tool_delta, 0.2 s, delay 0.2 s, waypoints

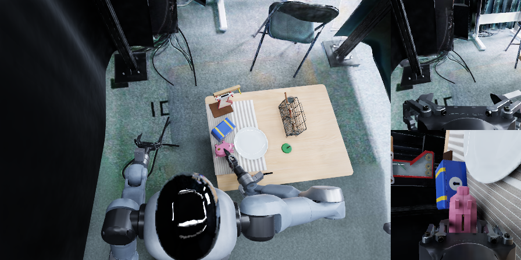R 185 1337 305, -44 39 81, 19 92 -34, 50. L -229 1275 392, 10 56 82, 99 1 -12, 103. Camera 1393, 1 95 31, 100 -1 0

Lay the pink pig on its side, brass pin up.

R501501502500500500459
